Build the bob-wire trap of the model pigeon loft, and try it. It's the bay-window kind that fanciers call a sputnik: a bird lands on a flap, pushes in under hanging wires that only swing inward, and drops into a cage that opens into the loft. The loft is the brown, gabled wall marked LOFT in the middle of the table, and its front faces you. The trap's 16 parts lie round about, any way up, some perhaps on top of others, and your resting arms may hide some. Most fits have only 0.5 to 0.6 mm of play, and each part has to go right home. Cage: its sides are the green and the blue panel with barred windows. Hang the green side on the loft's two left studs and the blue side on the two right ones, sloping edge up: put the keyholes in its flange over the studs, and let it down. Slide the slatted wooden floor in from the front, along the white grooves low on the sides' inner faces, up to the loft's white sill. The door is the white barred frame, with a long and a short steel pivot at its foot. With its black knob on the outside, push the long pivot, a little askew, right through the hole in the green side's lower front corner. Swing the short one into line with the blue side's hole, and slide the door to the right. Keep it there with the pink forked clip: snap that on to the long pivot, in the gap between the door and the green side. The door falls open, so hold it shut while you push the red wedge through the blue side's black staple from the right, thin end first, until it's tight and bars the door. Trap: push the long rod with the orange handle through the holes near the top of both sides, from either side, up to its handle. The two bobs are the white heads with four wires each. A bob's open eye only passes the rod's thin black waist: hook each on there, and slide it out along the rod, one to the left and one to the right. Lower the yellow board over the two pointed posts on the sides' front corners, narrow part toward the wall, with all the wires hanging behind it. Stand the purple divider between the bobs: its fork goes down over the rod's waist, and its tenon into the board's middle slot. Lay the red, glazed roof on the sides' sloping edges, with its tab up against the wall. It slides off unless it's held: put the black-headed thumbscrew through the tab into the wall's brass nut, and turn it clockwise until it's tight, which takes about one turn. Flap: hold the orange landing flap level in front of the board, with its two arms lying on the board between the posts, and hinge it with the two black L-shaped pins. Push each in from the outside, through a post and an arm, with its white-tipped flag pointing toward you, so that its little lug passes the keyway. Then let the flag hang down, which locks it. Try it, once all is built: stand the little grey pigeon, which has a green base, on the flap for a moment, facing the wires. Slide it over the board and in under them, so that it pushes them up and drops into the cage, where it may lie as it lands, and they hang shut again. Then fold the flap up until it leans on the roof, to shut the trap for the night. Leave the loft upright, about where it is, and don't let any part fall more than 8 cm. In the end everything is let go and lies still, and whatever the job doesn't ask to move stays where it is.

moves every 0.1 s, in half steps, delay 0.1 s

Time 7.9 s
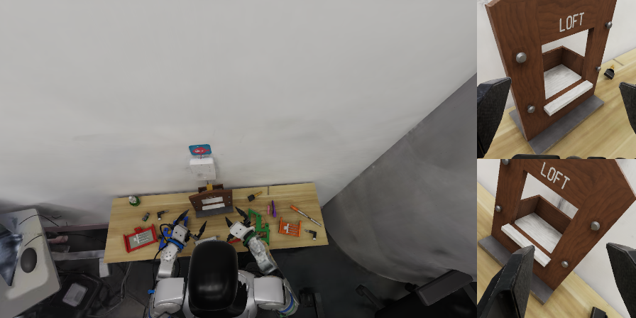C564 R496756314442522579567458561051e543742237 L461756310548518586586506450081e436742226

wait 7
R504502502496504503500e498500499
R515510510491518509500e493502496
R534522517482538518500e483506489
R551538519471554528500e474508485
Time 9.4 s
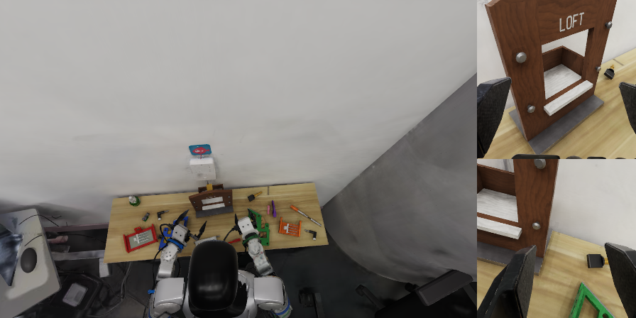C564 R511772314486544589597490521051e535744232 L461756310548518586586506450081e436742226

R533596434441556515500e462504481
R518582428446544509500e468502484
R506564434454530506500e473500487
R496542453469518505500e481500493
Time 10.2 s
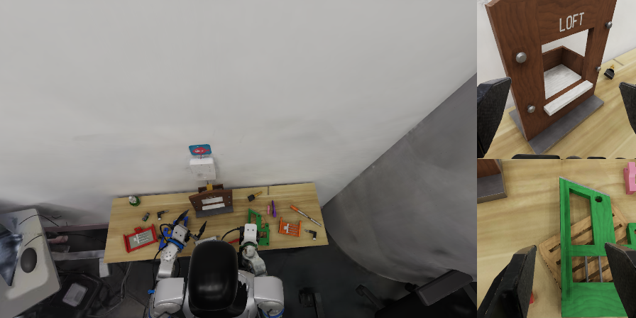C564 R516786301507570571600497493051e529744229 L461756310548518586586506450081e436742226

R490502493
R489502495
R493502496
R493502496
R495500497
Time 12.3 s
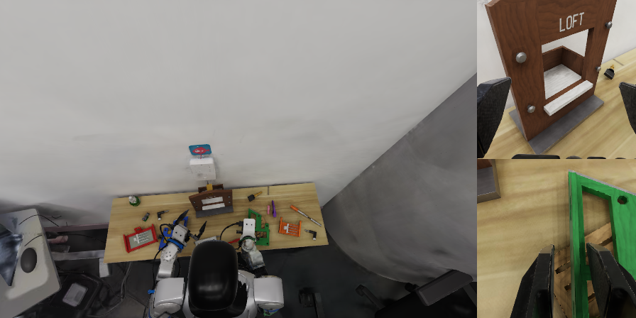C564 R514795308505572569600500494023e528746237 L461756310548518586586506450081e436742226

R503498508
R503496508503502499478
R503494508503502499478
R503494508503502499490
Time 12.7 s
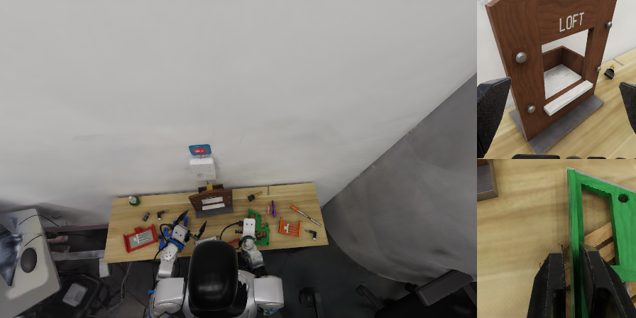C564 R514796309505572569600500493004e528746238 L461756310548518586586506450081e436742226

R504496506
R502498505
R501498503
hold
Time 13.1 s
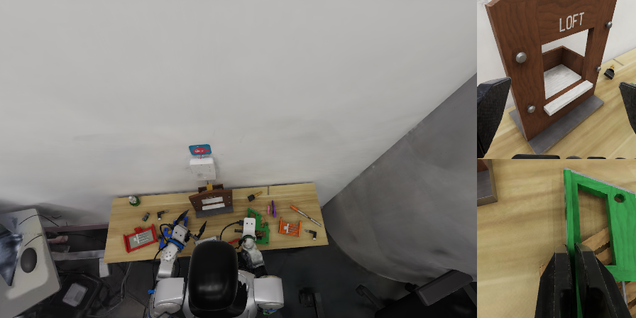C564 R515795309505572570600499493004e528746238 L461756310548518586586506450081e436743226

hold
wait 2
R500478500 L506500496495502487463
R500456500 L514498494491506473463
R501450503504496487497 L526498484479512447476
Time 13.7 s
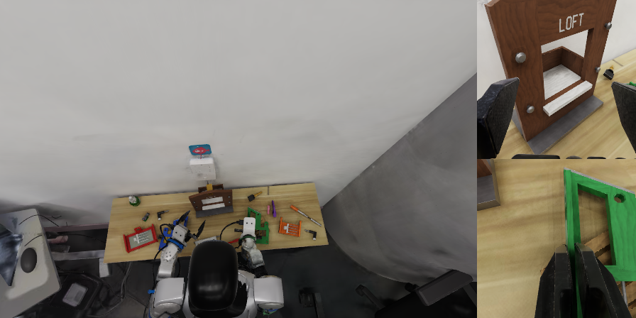C564 R515790310506570571600498493004e528746238 L463755310552516584585496448049e437743226

R503458504509494473497 L532502476471516432493
R504470502519488449497 L535500470466518420500
R499472502526482430497 L534500468461520416500
R493474496533474420497 L534498468460522415500
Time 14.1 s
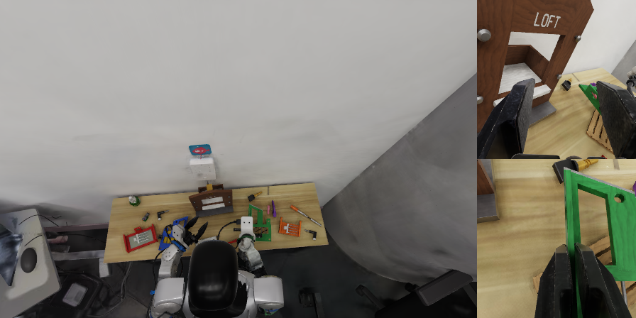C564 R516785311521558579595469497004e529746238 L469756305566505575567450445045e439743226

R490476488532470418497 L536496469460522415500
R482474482536464419497 L535492475462522423500
R478474478537462420497 L534488481466522429500
R466470479540458424497 L532486489471524441500
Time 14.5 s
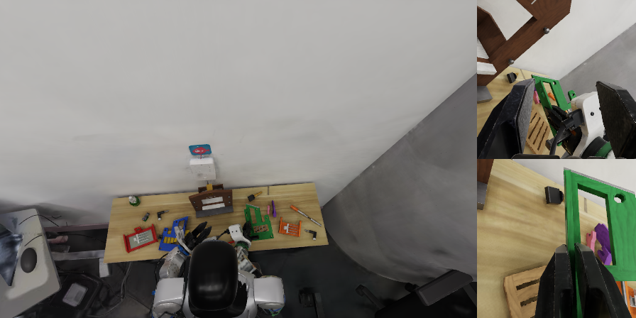C564 R515781309526533591574433504004e531746238 L474755301573492568536420452045e440744227

R461466480542456425497 L530484495476522450500
R453462486545454428497 L528484498479522461500
R445460488548452430497 L526486502483520467500
R437454496553452435497 L518490500488514479500
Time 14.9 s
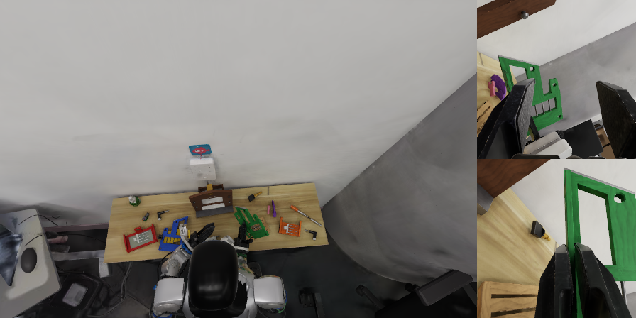C564 R507774307507500600540408497004e533746241 L479753301577481561509409460045e440745231

R432452497556452436497 L507496499493506487500
R432452502553458444497 L504498497496502494500
R434456503550462449497
R448466505539472461497
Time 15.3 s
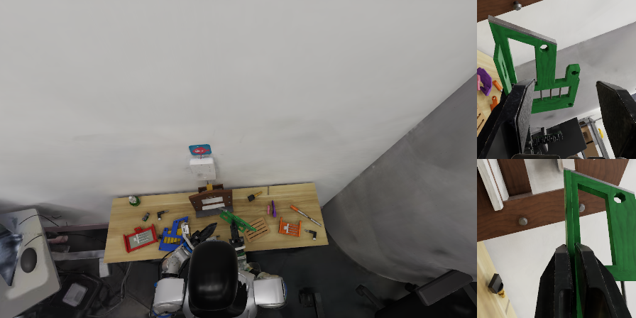C564 R494764309473469591510405471004e532746249 L480752301578479559504408462045e440746232

R458474504530478470497
R478488500517490484497
R492496498509496491497
hold
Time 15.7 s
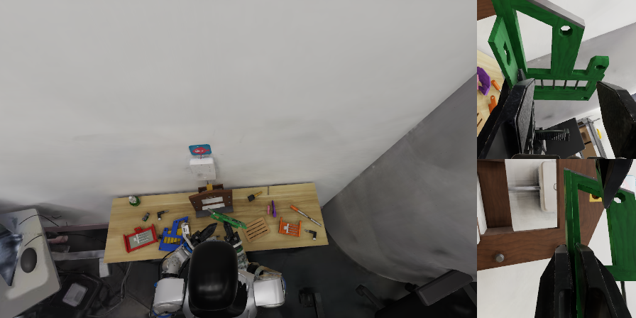C564 R490762310463464586505407463004e532746252 L480752301578479559503407462045e440746232

hold
hold
L511496510499502502490
L522494520498502504490
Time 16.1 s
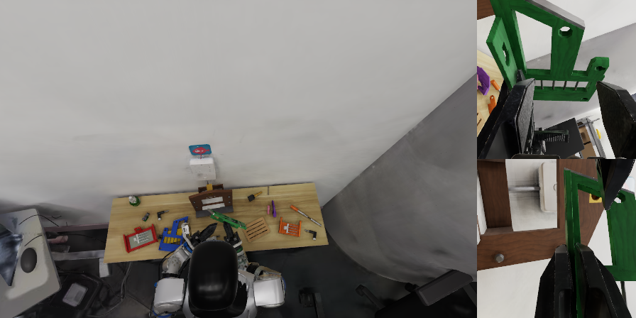C564 R490762309463464586504407462004e531746252 L480752302578479559503407463041e440746233

L529492523497502505494
L530490521
L520492514
L516492512
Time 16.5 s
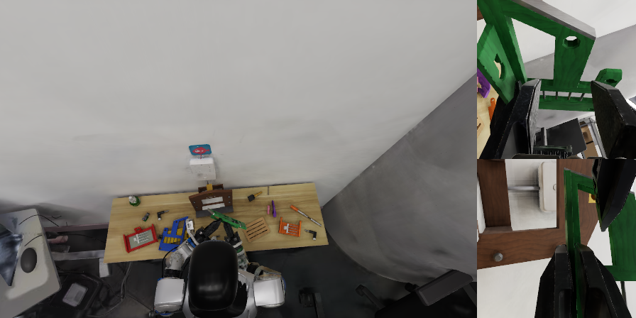C564 R490762309463463585504408462004e531746252 L485751306579482559505407464036e442747236

L517494511
L517494511
L512496508
L510498507
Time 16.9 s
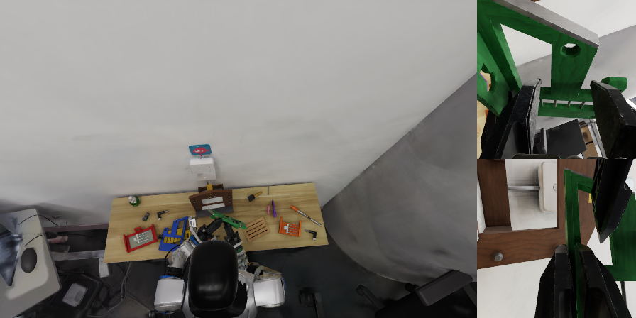C564 R490762310463463585503408462004e531746252 L487750307579482559505407464036e443748237

L512498508
L515496510
L513496511
L508500506
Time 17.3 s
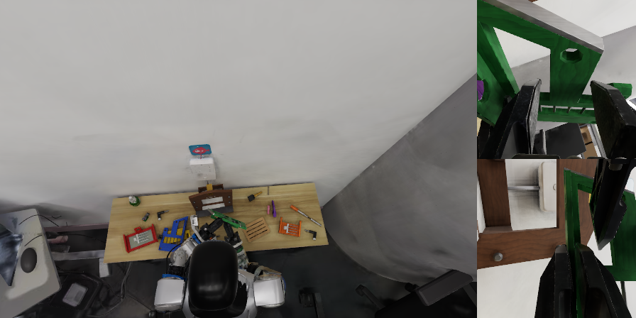C564 R490762310463463585503408462004e531746252 L489750308579482559505407464036e444748238

L503502504
L504500502501502503464
L502500501502502501464
L502498501502502501477
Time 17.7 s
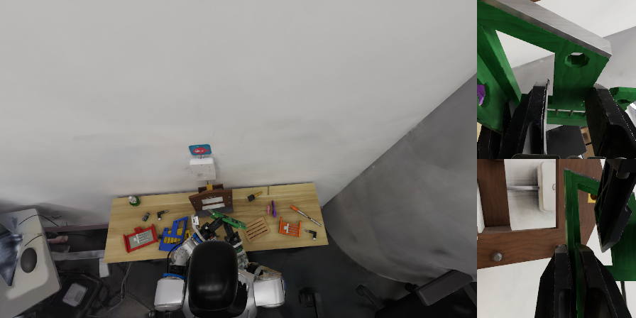C564 R490762310463463585503408461004e531746252 L489750309579482559505407465024e444748239

L502498501502500501477
L502498501502500501477
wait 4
R498500499499500502514
R498500499499500502512
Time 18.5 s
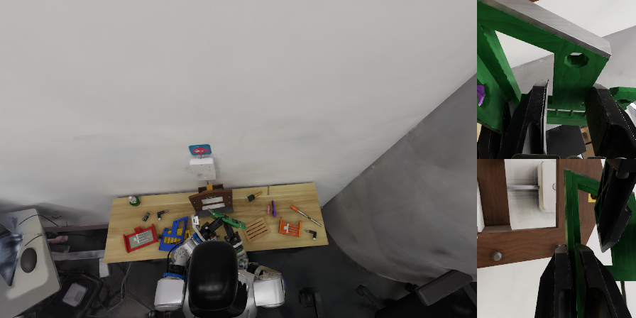C564 R490762310463463585503408462006e531746252 L489750309579482558506407464024e444748239

R498500499500500500508
hold
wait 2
R507506486
R512512475
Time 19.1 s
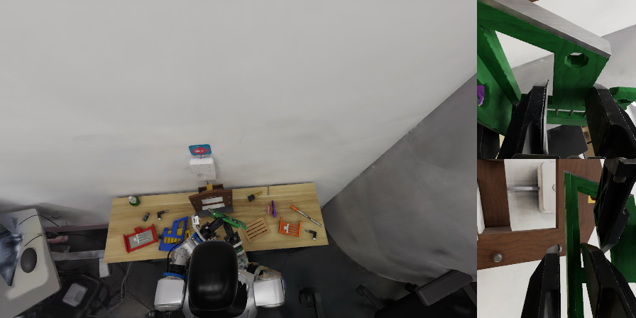C564 R490762308463463585504408462015e532746251 L489750309579482558506407464024e444748239

R512514470
R511510479
R509508482
R509508482
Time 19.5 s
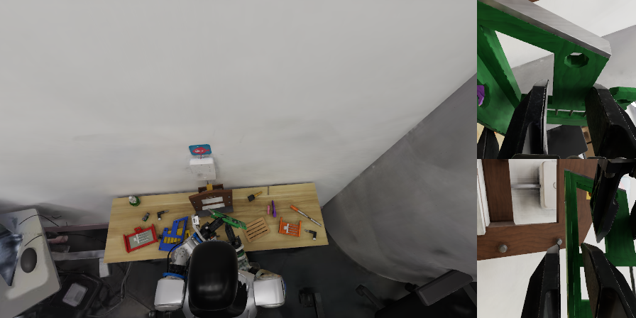C564 R492764305463463585503408461015e532746249 L489750309579482558506407464024e444748239

R509508482
R508508484
R508508484
R508510484
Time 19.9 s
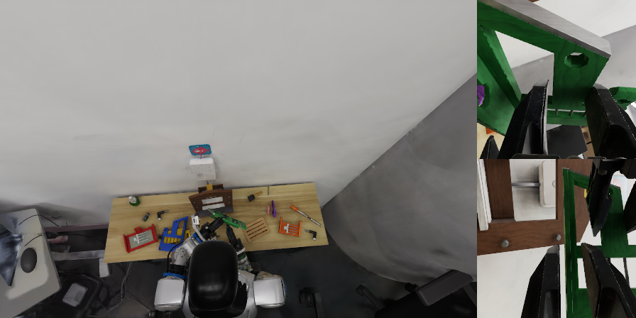C564 R493764303464463585503408461015e532746248 L489750309579482558505407464024e444748239

R506508487
R504506493
R502504496
R502504496
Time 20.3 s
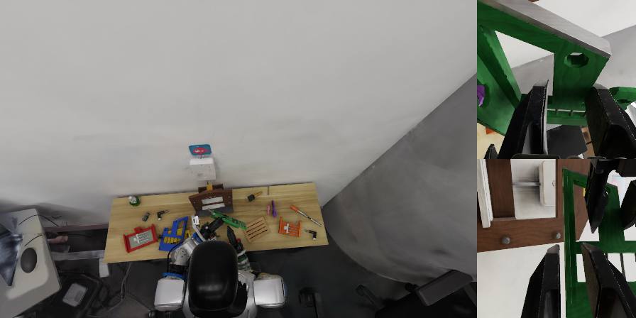C564 R494765302463462585503408461015e532746247 L489750309579482558505407464024e444748239

R502502496
R502502496
hold
hold
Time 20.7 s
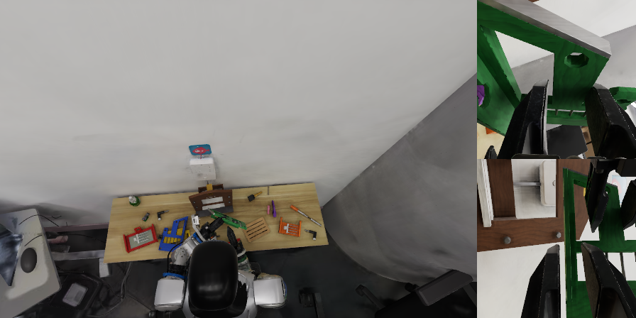C564 R494765301463463585503408461015e533746247 L489750309579482558505407464024e444748239

hold
R493502496495490502540 L505482498515504505490
R486504493491478504540 L510462498531506509490
R468510480485460499536 L509452496555510525490
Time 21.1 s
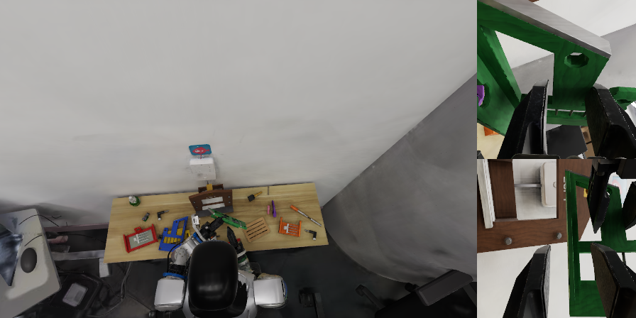C564 R493766301460465585506407464048e535745248 L490747309580478556505410457024e443748241

R453512468482446496517 L504452496571510537490
R450516457483444489506 L494472495578514550490
R455522451483448485500 L487492496577516556490
R468522457488460483500 L471524499569518568490
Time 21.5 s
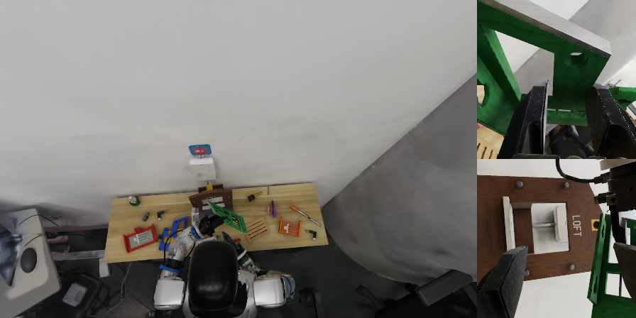C564 R486770293431478569508403477064e542743251 L489740308592482536520445419024e436746247

R478518464492470485500 L462546501564518574490
R487510482496484491500 L441568506554520580490
R493504492499492497500 L428580511548522582490
L411584518535518582490
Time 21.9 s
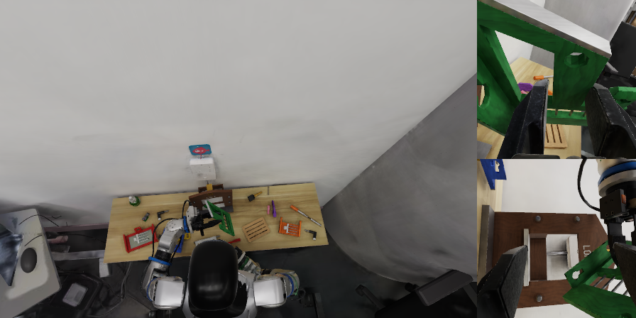C564 R483771290424483562506402481064e544742252 L482749308597513522524480405024e428741252

L398582521525516580490
R498496504 L411564518514508563490
R498496504 L426546519508504546490
R498498504 L454522515505500525490
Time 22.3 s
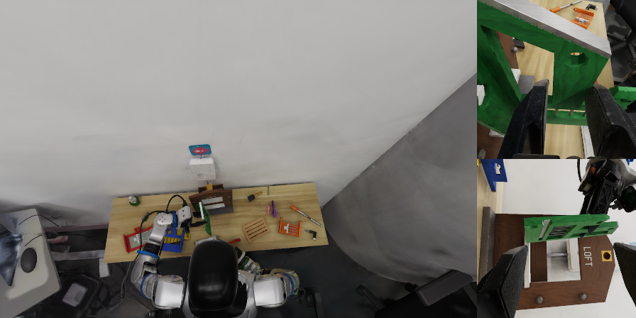C564 R483771290423483562506402481064e544742252 L468761309587546515518497402024e422736256

L471508514505498513490
L482500513504496504490
L484498514504496504490
L484496514504494504490
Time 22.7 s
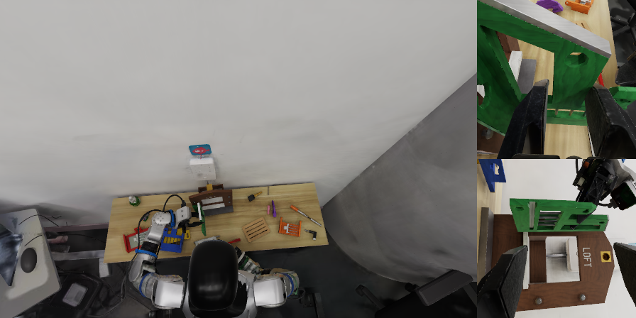C564 R483771290423483562506402481064e544742252 L466762309586550514517498402024e421735257

L487496513504496504490
L489494513505496503490
L493496510
L495498506
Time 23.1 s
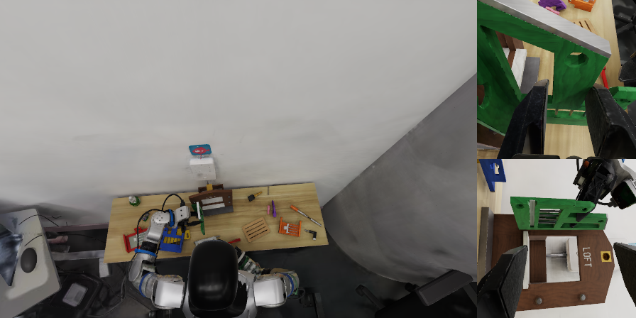C564 R483771290423483562506402481064e544742252 L465762310585550516518500402024e421734257

L496498503
hold
hold
hold
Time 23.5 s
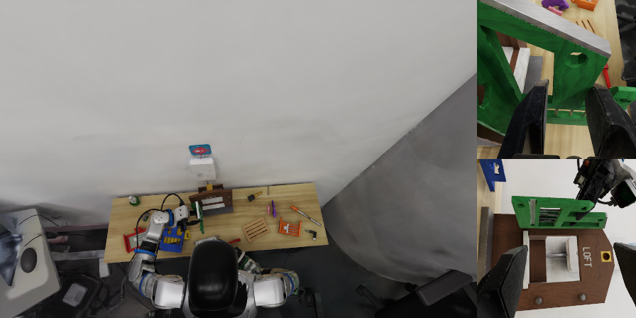C564 R483771290423483562506402481064e544742252 L465761310585551517519501402024e421734257

hold
L501500507
L501500512
L500502513
L502506505
L503506499
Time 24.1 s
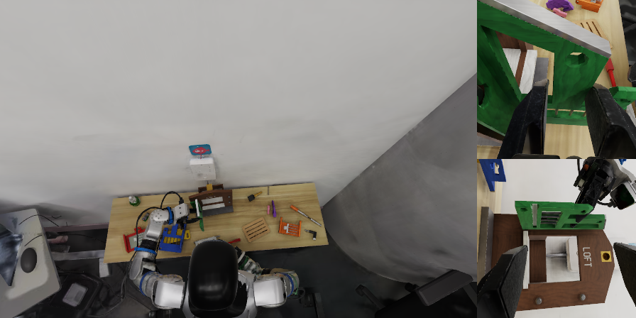C564 R483771290423483562506402481064e544742252 L464761313585550517519501402024e421734259

L504504497
L504504497
L504504497
L504504497
hold
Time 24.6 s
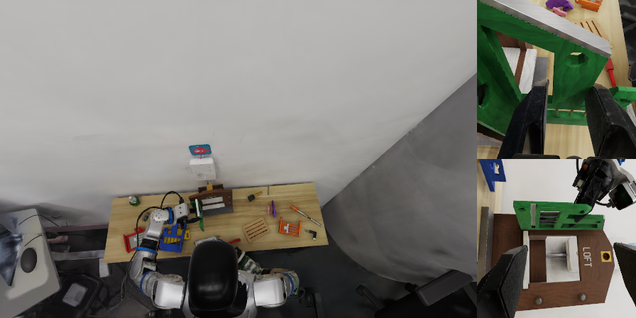C564 R483771290423483562506402481064e544742252 L464762312585551517519501402024e422734259

hold
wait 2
L500500504
L499500506
L498500508
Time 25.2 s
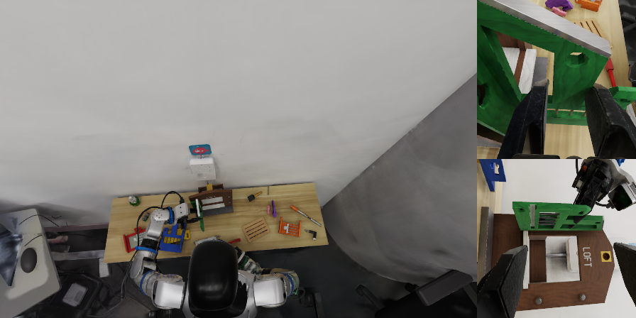C564 R483771290423483562506402481064e544742252 L465762313585550517519501402024e422734260

L498500508
L497500510
L497500510
L499500506
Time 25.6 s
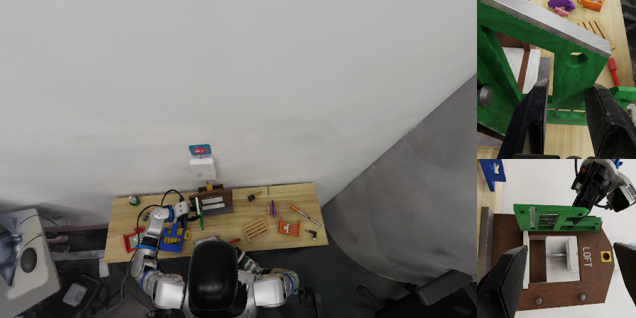C564 R483771290423483562506402481064e544742252 L464762315585550517519501402024e422734261

hold
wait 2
L499502502
L496504503
L496508503
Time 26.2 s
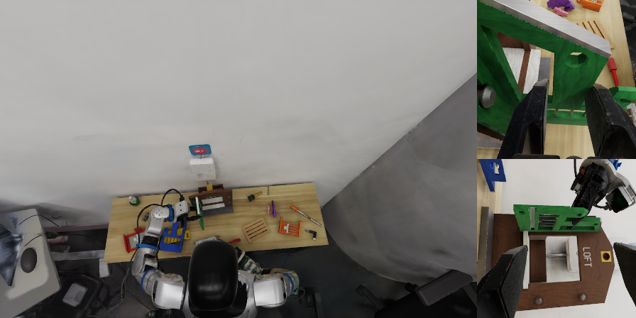C564 R483771290423483562506402481064e544742252 L464762315585550516518501402024e423734262

L496512503
L499514502
L499516502
L500520500
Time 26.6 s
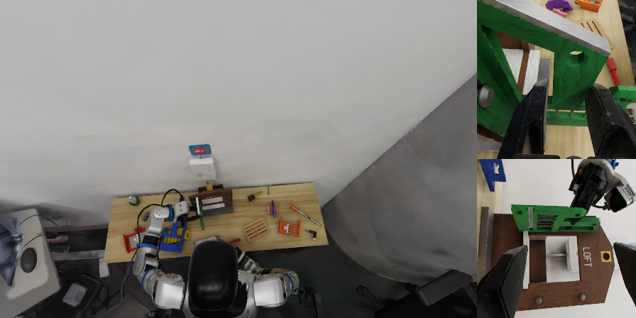C564 R483771290423483562506402481064e544742252 L465762315586549515517501401024e423735262

L498522499
L498522499496496503490
L498522499496494504490
L498522499496494504490
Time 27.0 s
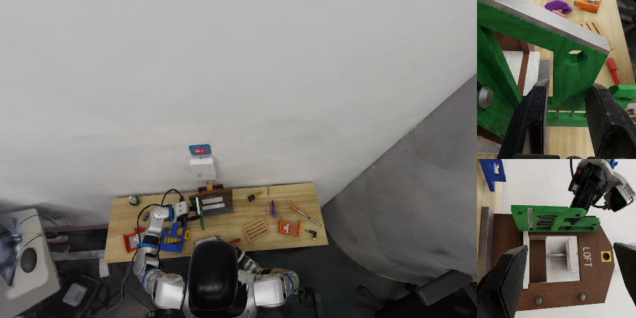C564 R483771290423483562506402481064e544742252 L465762315586548515516502401024e424735262

L498520499496494504490
L498522499496494504490
L498522499496494504490
L498522499496494504490
L498522499496494504490
L498522499496494504490
L498522499496494504490
L498522499496494504490
L498522499496494504490
L498522499496494504490
L497518501494494504490
L496514503494494504490
L496510504492494503490
L495506506492496503490
L495506506494496504490
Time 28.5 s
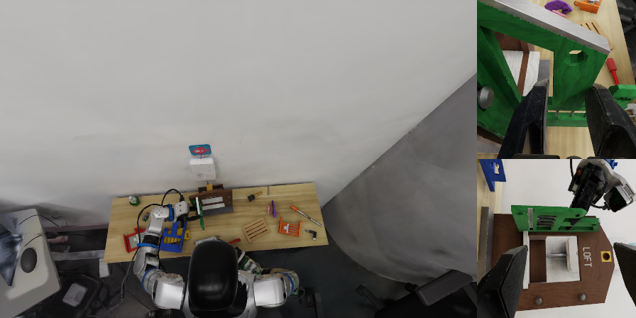C564 R483771290423483562506402481064e544742252 L465762315586549514515501401024e424735262

L495508506496494503490
L496506504496494503490
L495506506496494503490
L495506506496494503490
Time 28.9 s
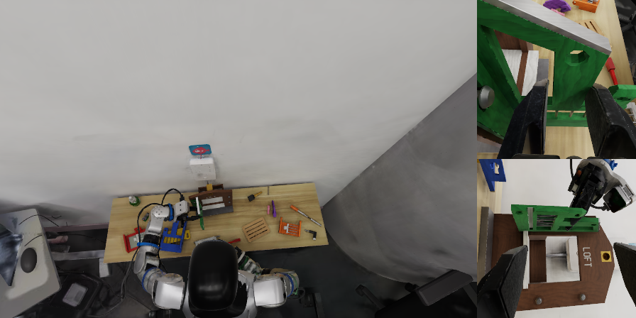C564 R483771290423483562506402481064e544742252 L464762315586549513515500401024e424734263

L495506506497494501490
L495506506497494501490
L495506506497494501490
L495506506497494501490
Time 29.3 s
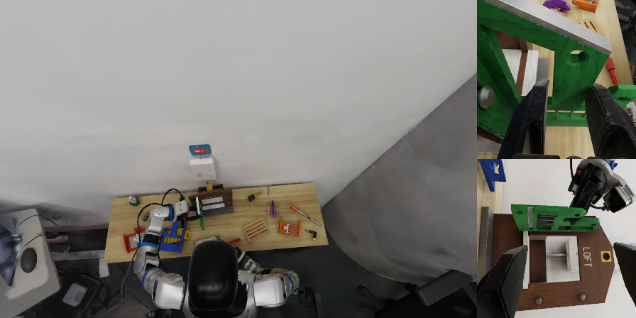C564 R483771290423483562506402481064e544742252 L464762315586549513515500401024e424734263

L495506506497494501490
L495508506496494503490
L495508506496494503490
L496508504496494503490
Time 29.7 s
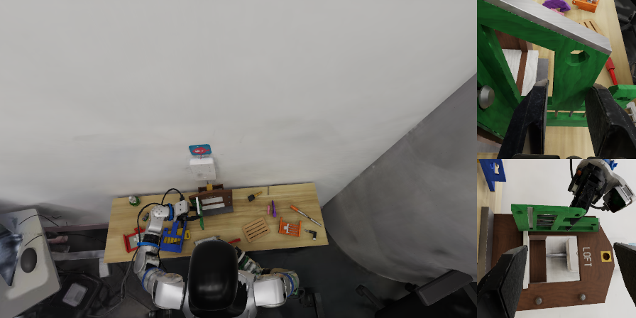C564 R483771290423483562506402481064e544742252 L464762315586549513515500401024e424734263

L497506501497494501490
L497508496496494500490
L496508498
L494508499
L494508504
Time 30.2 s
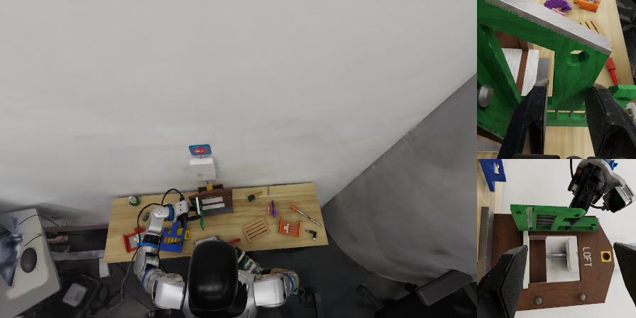C564 R483771290423483562506402481064e544742252 L464763315586549514516500401024e424734263

L494508508
L494508508
L494508508496494500490
L496506507
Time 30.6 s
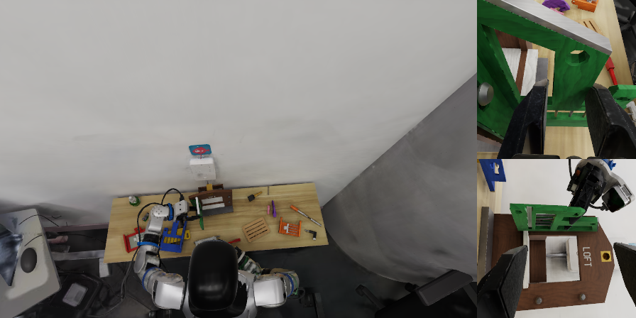C564 R483771290423483562506402481064e544742252 L464763315586549512515499401024e424734263

L496504507
L496504507
L496504507
L496504507
L496504507
L496504507
L496504507
L496504507
L496504507
L496504507
L496504503
L497502496
L498502499
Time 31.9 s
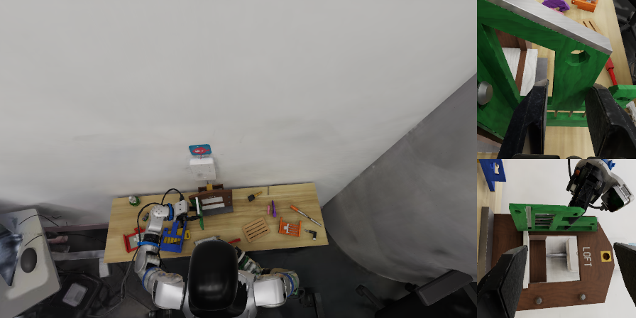C564 R483771290423483562506402481064e544742252 L464763315586549514516499401024e424734263

hold
L494502504
L494502508
L494502508
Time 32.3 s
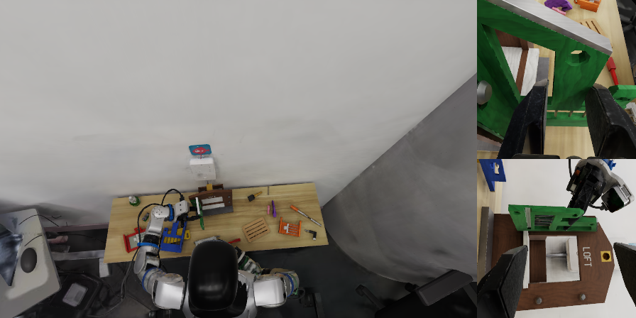C564 R483771290423483562506402481064e544742252 L464763315586549513515499401024e424734263

L494502508
L496502509
L496502507
L496502507
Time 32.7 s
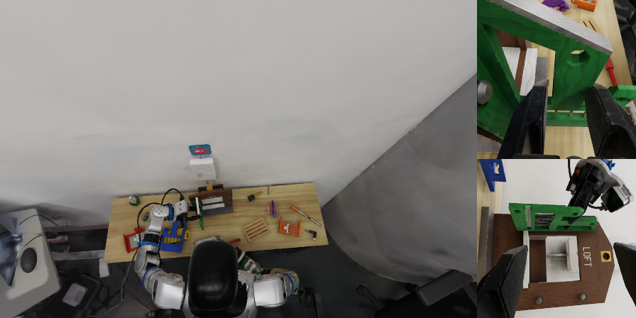C564 R483771290423483562506402481064e544742252 L464763315586549512515499401024e424734263

L496502507
L496502507
L496502507
L496502507
L496502507
L496502507
L496502507
L496502507
L498500504
L499498497
hold
L498496499
L496496503
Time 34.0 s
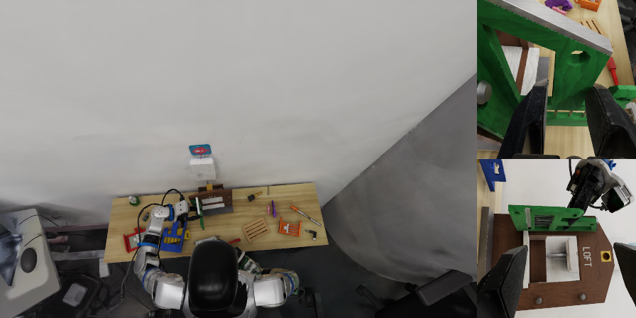C564 R483771290423483562506402481064e544742252 L464763315586549514517499401024e424734263

L496498509
L494498508
L495500506
L496498507
